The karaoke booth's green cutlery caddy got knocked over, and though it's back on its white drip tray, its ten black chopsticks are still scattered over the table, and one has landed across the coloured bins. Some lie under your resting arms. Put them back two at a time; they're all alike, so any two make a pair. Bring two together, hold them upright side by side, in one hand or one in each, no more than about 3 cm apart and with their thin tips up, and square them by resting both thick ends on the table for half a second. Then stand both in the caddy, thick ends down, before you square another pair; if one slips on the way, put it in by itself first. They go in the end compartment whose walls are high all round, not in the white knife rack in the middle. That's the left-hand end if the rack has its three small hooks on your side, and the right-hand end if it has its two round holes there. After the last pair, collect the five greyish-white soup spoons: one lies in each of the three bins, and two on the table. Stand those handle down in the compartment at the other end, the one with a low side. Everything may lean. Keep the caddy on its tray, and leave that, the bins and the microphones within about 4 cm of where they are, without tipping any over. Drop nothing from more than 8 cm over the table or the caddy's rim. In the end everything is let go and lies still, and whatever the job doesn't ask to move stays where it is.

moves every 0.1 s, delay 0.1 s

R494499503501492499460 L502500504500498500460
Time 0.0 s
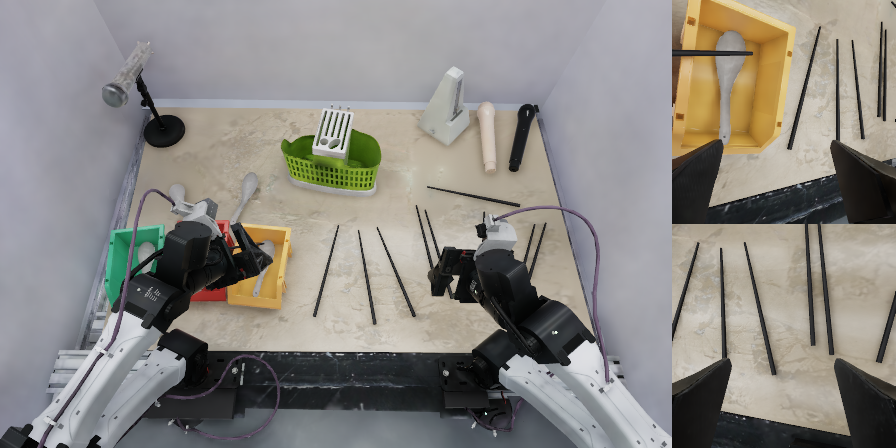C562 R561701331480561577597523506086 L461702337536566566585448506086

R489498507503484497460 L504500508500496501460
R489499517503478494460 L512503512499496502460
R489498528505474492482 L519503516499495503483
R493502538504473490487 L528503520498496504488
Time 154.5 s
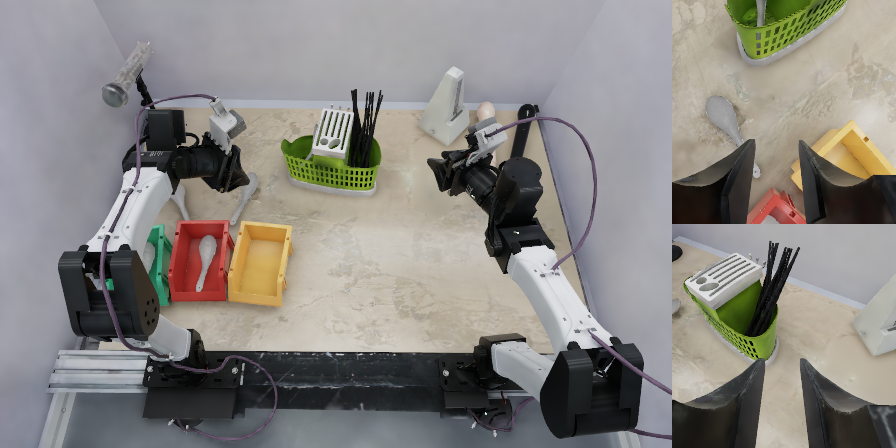C562 R553673383451510587587502549030 L451696384559563551572489431033

L472521465480477513500
L473522464480477513500
L473520463480478513500
L475520463481478512500
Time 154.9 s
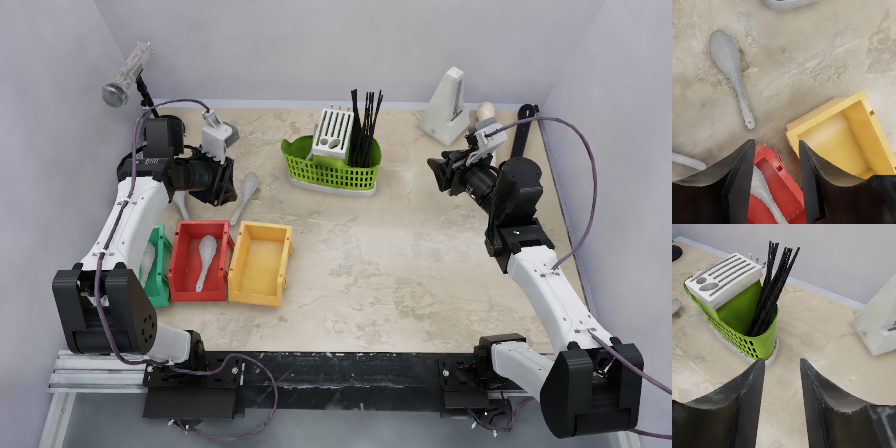C562 R553673383451510587587502549030 L444700375541576550585489448033

L475519463481478513500
L475519462481478513500
L475518462481478513500
L475518462481478513500
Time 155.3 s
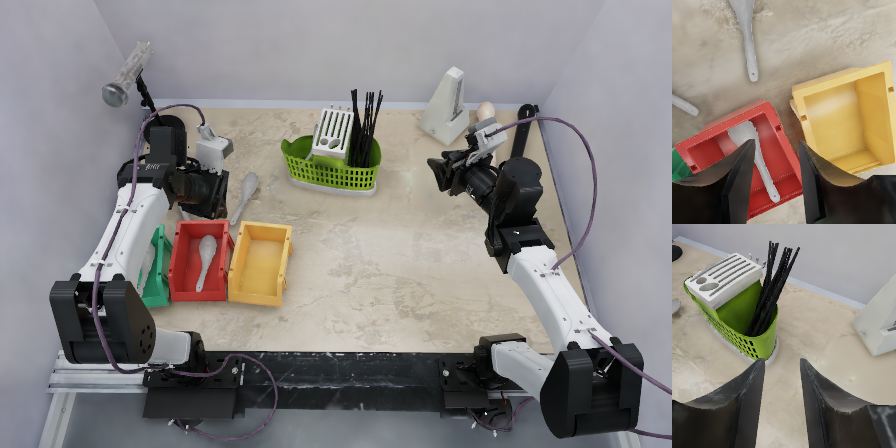C562 R553673383451510587587502549030 L438704366524587543593491465033

L475518462481478513500
L476517462482479514500
L476516463483479514500
L477516465484480513500
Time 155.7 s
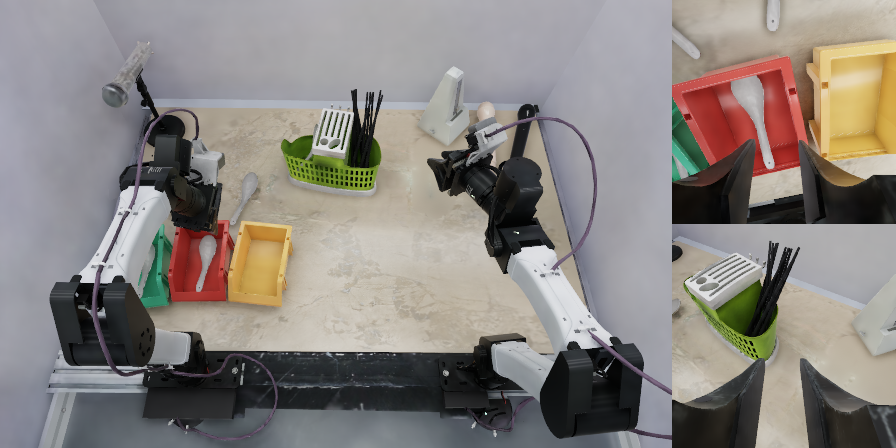C562 R553673383451510587587502549030 L433709357508595531598497483033

L477515469485481513500
L480520475488484511500
L482525481490486509500
L486535487493490507500
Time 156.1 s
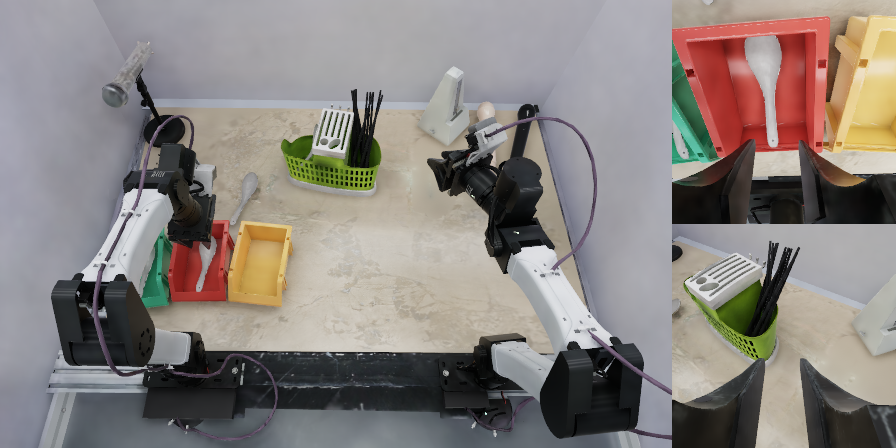C562 R553673383451510587587502549030 L429714350497598521600504496033

L490537495496494505500
L492532502499496504500
L492527505500496504500
L492523507501497504500
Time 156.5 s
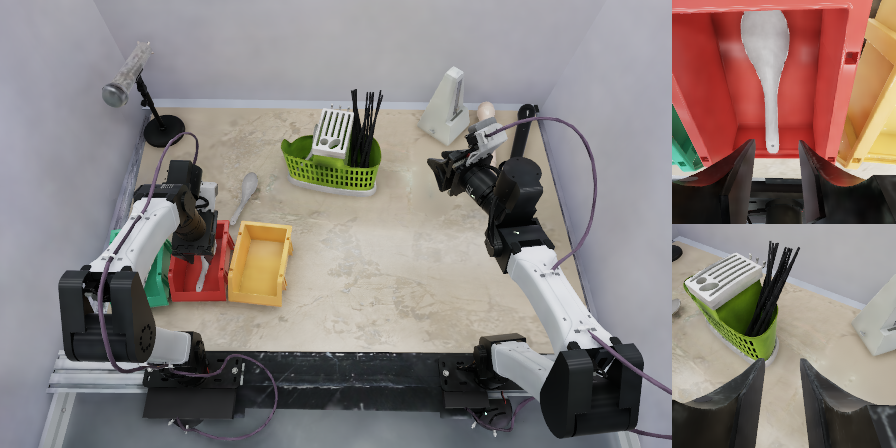C562 R553673383451510587587502549030 L428723347495598517600505498033

L492522505500497504500
L492521503499497503500
L492518502499497503500
L492513501500497503500
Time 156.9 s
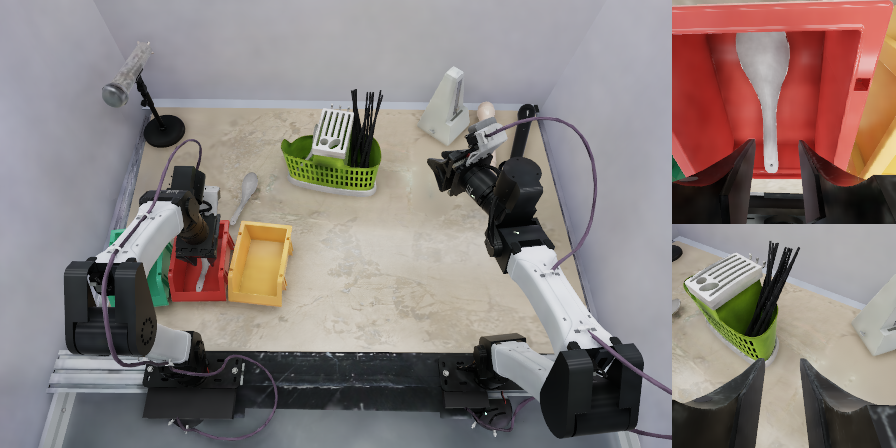C562 R553673383451510587587502549030 L428728348495598517600505498033

L493511499499497503500
L493511497498497503500
L493512496497497503500
L493514494496497503500
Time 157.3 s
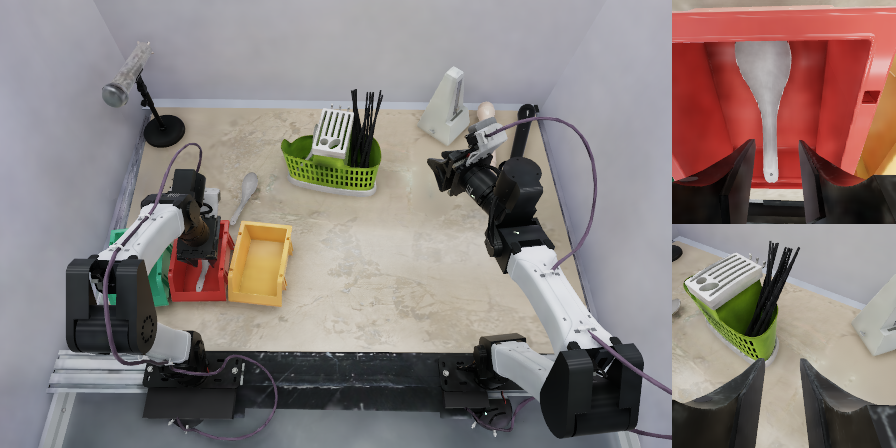C562 R553673383451510587587502549030 L428730348495598518600505499033

L493512494496497503500
L493509495496497504500
L493506497497497504500
L493505498498497504500
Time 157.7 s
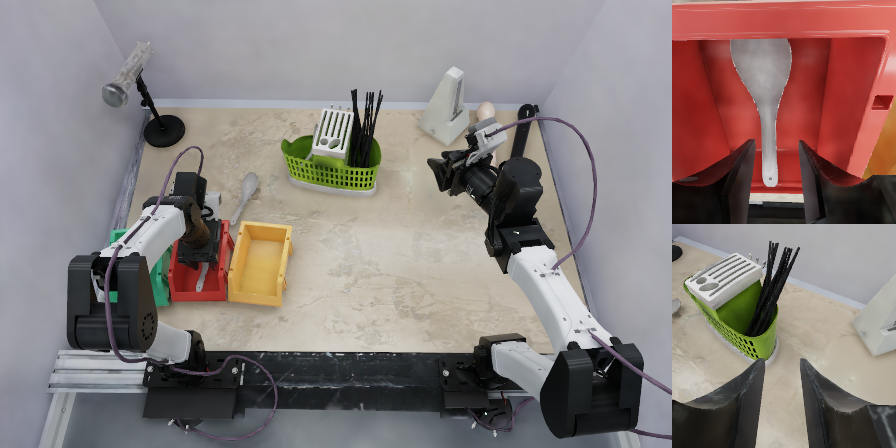C562 R553673383451510587587502549030 L428732347495599516600505499033

L493505498498497503500
L493505498498497503500
L494504498498498503500
L495503498498498502500
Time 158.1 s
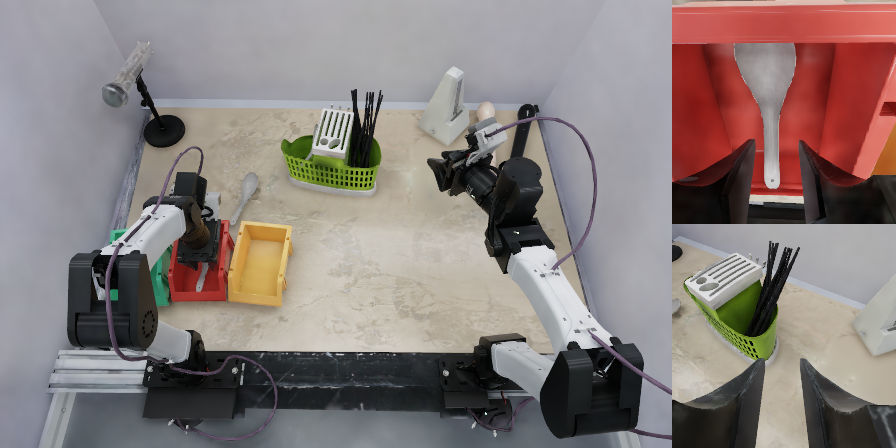C562 R553673383451510587587502549030 L427733347493599515600507500033

L497501498
hold
hold
hold
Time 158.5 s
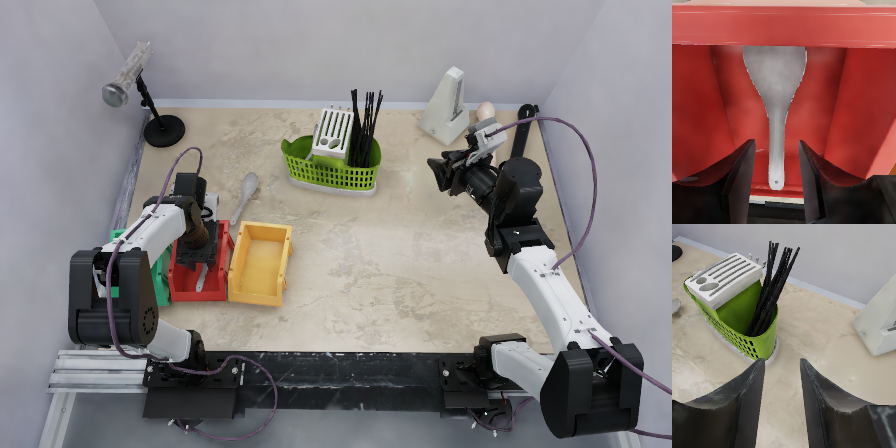C562 R553673383451510587587502549030 L426733347491599514600508501033

hold
L500504498498500500500
L500508498495499500500
L499512498493499500500
L499514498492499500500
L499510501495499500500
L499505505497500500500
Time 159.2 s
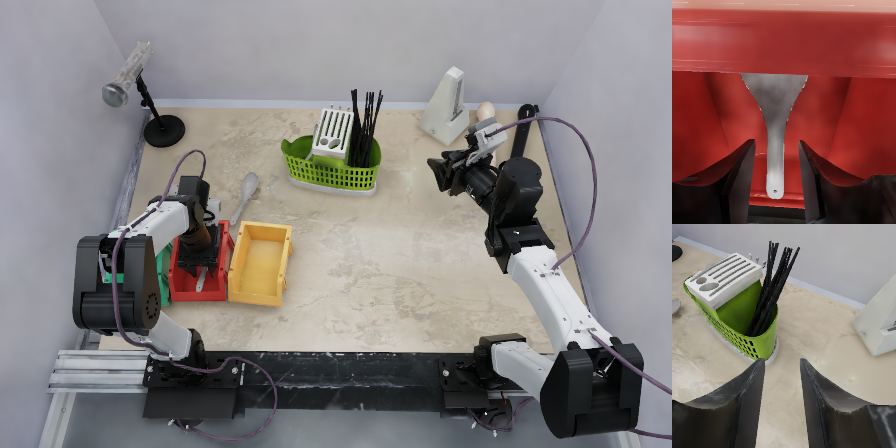C562 R553673383451510587587502549030 L426738344491600504600509501033

L499500507
L499497509
L500494510503500500467
L500494511504500500467
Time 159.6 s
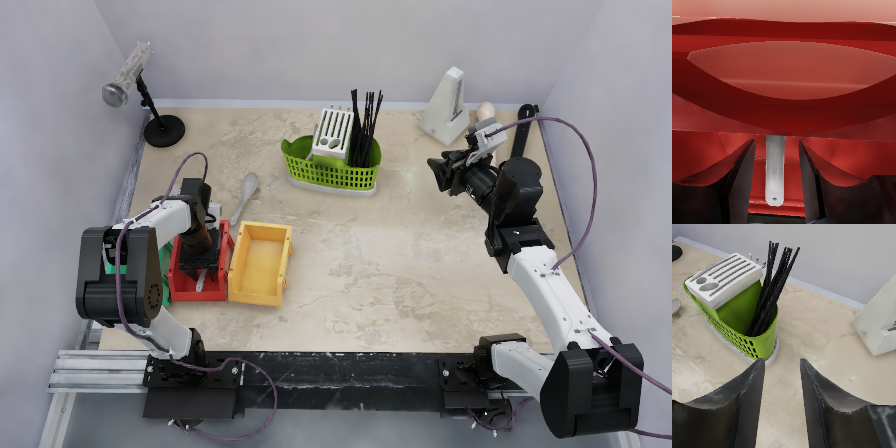C562 R553673383451510587587502549030 L426740343491600501600509501021

L500494511504500500479
L500494510503500500487
L500495508503500500487
L500497505502500500487
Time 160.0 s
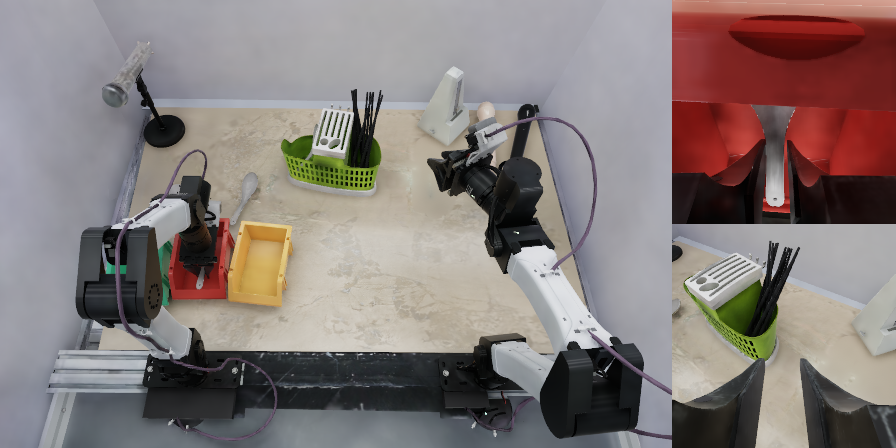C562 R553673383451510587587502549030 L426739346491600504600509501014

L500491496
L501483490
L501467486503500500490
L502453483506500500490
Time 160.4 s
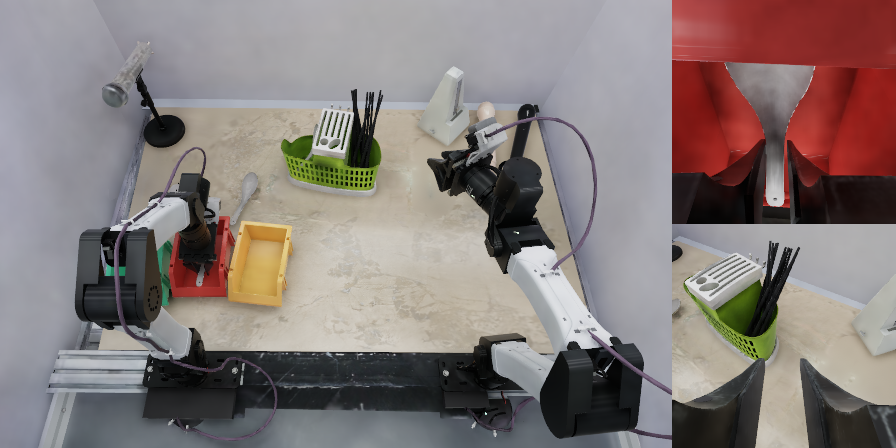C562 R553673383451510587587502549030 L426736346491599506600509502014

L502454486507501500490
L503461489506501500490
L503480489
L502493489
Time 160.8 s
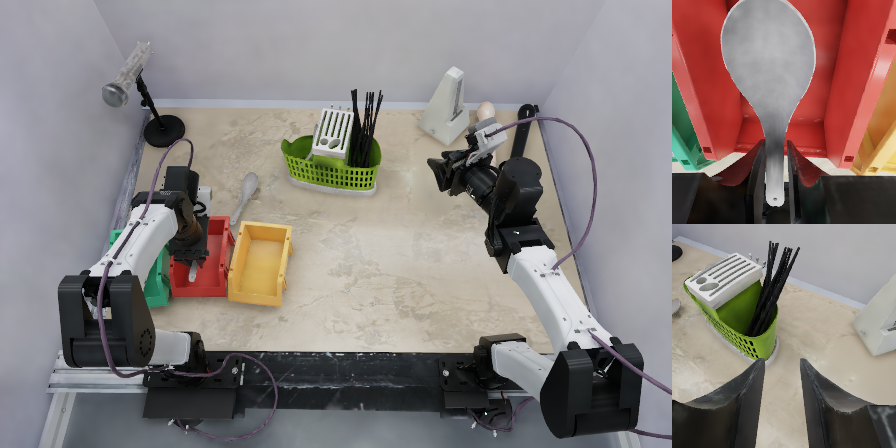C562 R553673383451510587587502549030 L425722345491598518600509503014

L502500489496500500490
L502500492
L502500493
L502500494
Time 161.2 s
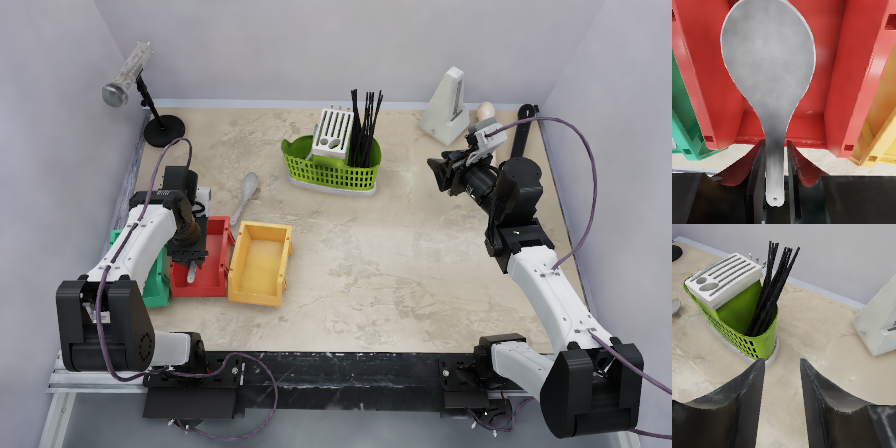C562 R553673383451510587587502549030 L426722344491598516600509503014

L502500495
L501500496
L501500498
hold
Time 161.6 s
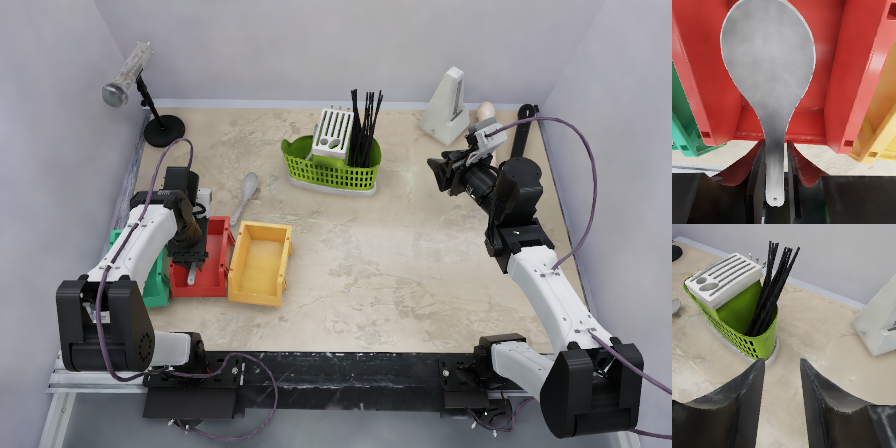C562 R553673383451510587587502549030 L426722343491599514600509503014

hold
hold
L501496499502501499490
L502493499504502498490
L507486504508505496490
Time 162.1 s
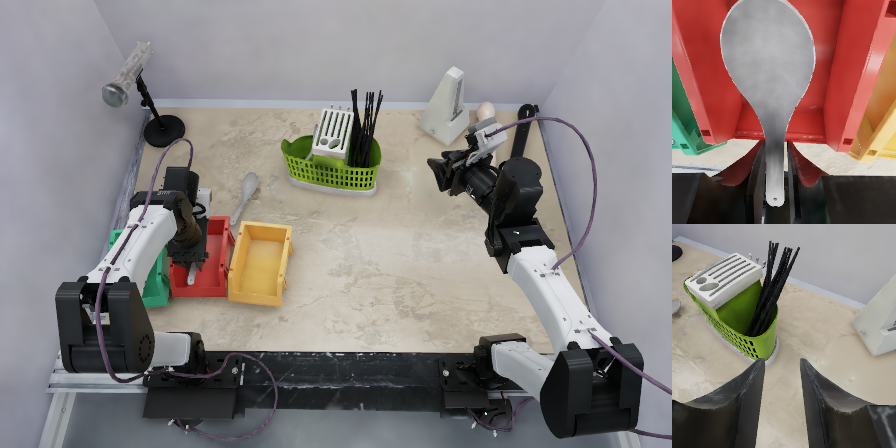C562 R553673383451510587587502549030 L426721343491598516600509503014

L511482508511508494490
L518480516513512490490
L524478523515517487490
L529478531516520485490
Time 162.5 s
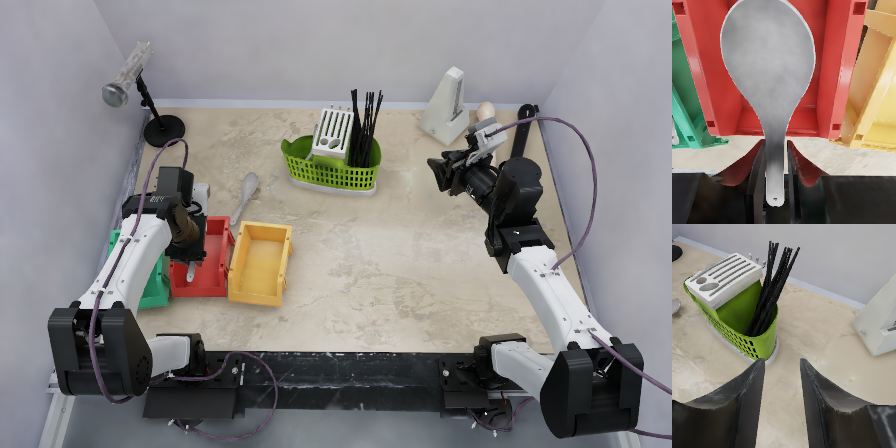C562 R553673383451510587587502549030 L429715345499596528600502496014

L532476539518522484490
L534475544519523483490
L535474546520523483490
L535475546520524483490
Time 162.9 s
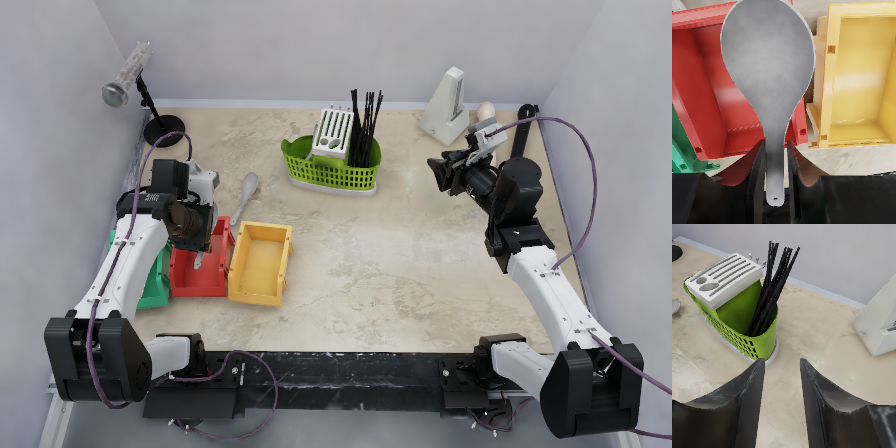C562 R553673383451510587587502549030 L435709352515591538598492481014

L535476546519524483490
L535476545519524483490
L535474545520524483490
L535473545521524482490
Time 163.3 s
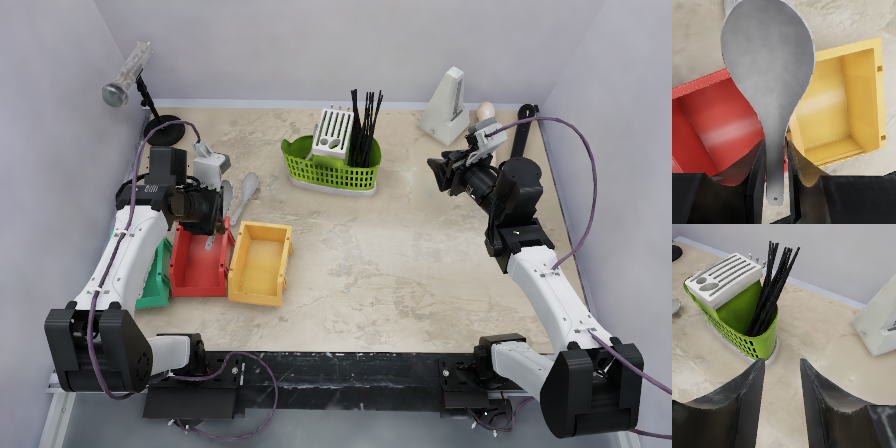C562 R553673383451510587587502549030 L443705361534583545591483463014

L535471544521525482490
L534471544521525482490
L533470544521524482490
L532469543521524482490
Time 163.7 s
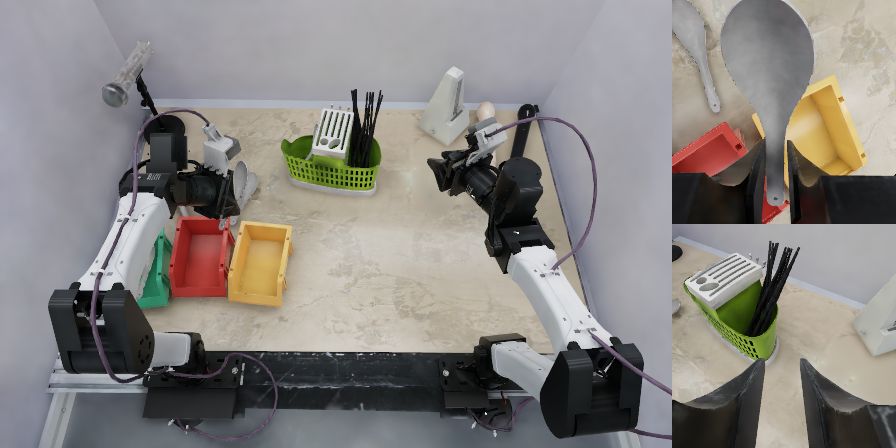C562 R553673383451510587587502549030 L452699370553571547580477444014

L532469542522524482490
L531468540522524482490
L530468539522524482490
L530467538522524482490
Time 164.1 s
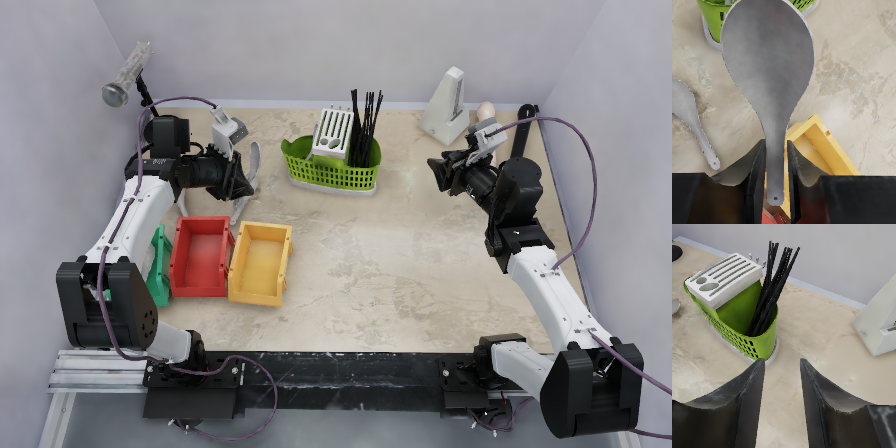C562 R553673383451510587587502549030 L459694380570556544565474429014

L530467537522524481490
L530468535522524481490
L530468533522525481490
L530468532522525482490
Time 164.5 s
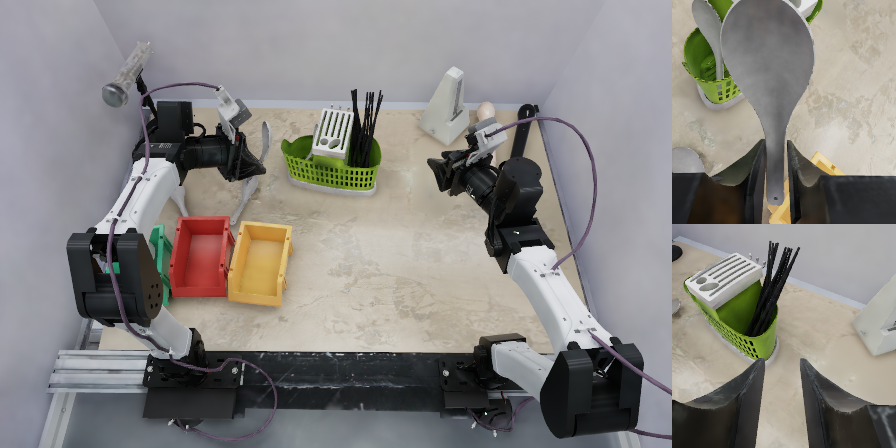C562 R553673383451510587587502549030 L466689390584539538549476416014

L529468531522525482490
L530470531521524483490
L529472530520523484490
L529479531517520486490
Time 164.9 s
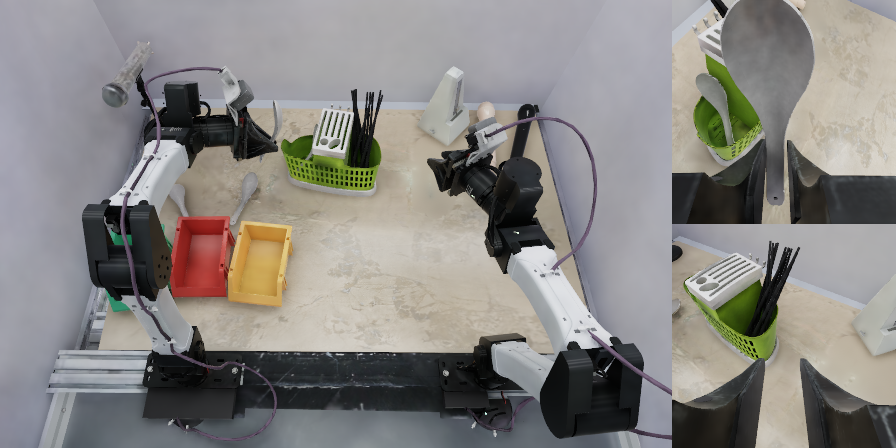C562 R553673383451510587587502549030 L473683401593522528532484406014

L528485532514517488490
L528497532511514491490
L527507532509511493490
L519507521507508495490
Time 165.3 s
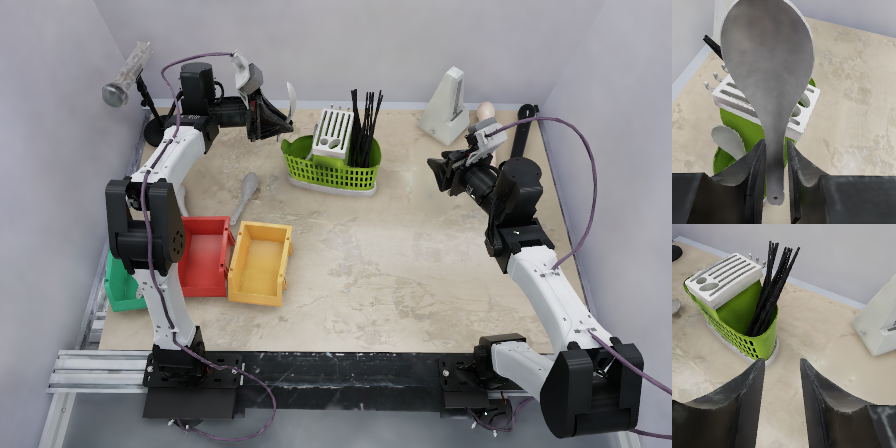C562 R553673383451510587587502549030 L481682412597513520521491403014

L515516516506506497490
L513523514506505498490
L510517512507505498490
L508525509505505498490
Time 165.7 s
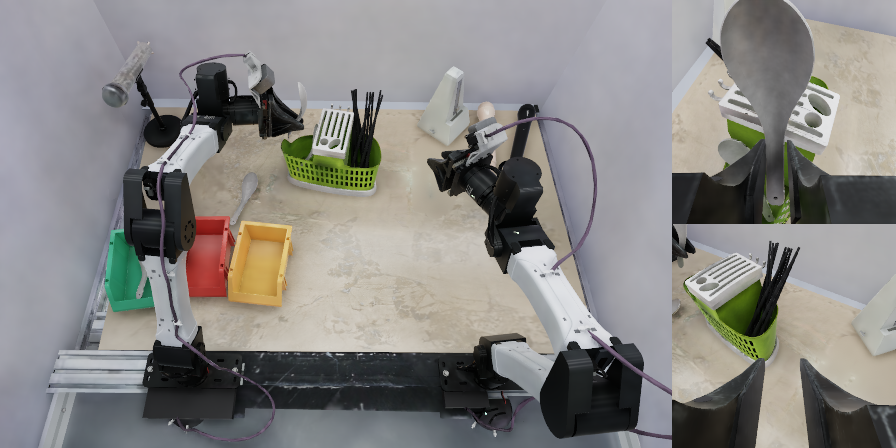C562 R553673383451510587587502549030 L485688416598511517518492402014

L504527505505504498490
L502526503505504498490
L501523501504504498490
L501526499502504499490
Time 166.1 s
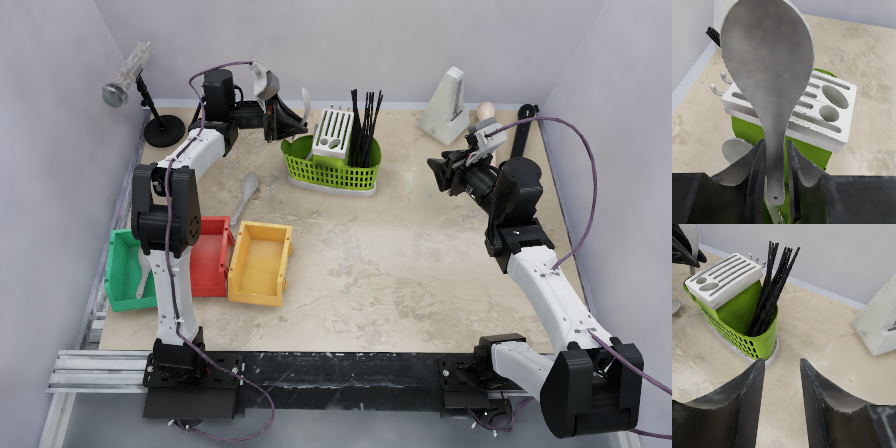C562 R553673383451510587587502549030 L486693418598510517518494402014

L501526497501504499490
L501526496501504499490
L501526496501504499490
L501525497501504499490
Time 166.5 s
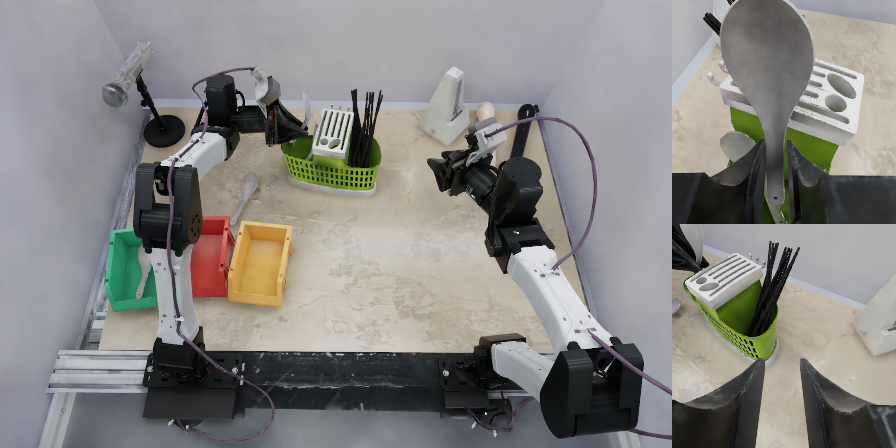C562 R553673383451510587587502549030 L486697418598510517518493402014

L501521497501504499490
L501520496501504499490
L501520495500504499490
L501521495500504499490
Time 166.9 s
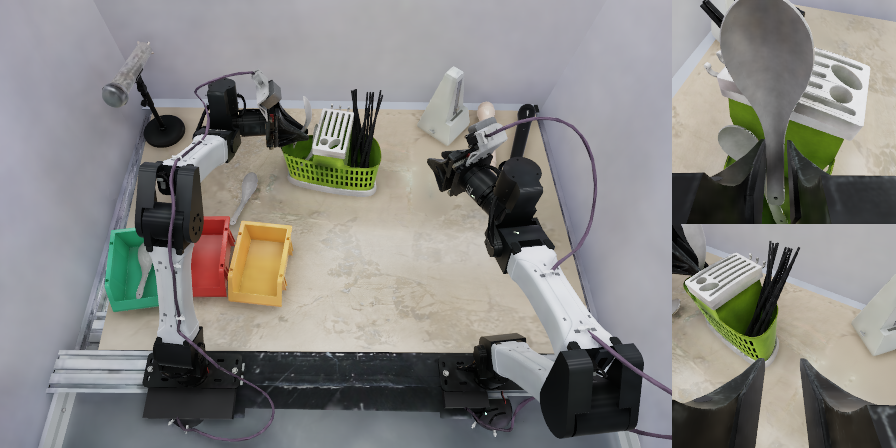C562 R553673383451510587587502549030 L486699418598511517518493402014

L501520495500504499490
L501518495500504499490
L501516495500504499490
L501514495501504499490
